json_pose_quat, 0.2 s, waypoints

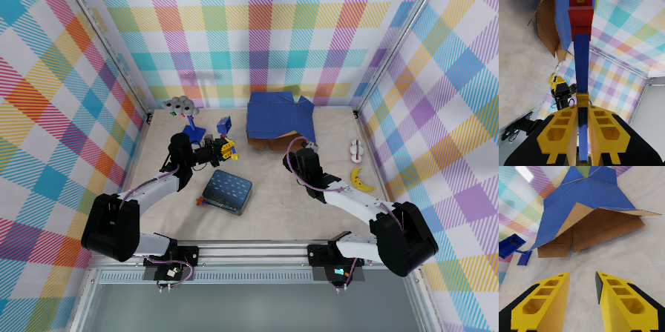R 351 -166 128, 83 16 -54, -14 -87 -47, 35. L 339 72 232, 42 -90 -11, 43 9 90, 11. Camera -109 0 850, 51 1 -86, 0 -100 -2
{"right": {"position": [0.351, -0.166, 0.128], "rotation": [0.183, -0.859, 0.176, -0.445], "gripper": 0.035}, "left": {"position": [0.339, 0.072, 0.232], "rotation": [0.668, 0.674, 0.316, -0.004], "gripper": 0.011}}

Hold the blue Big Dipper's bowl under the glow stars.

{"right": {"position": [0.354, -0.123, 0.194], "rotation": [0.306, -0.813, 0.202, -0.453], "gripper": 0.036}, "left": {"rotation": [0.668, 0.674, 0.315, -0.004], "gripper": 0.000}}
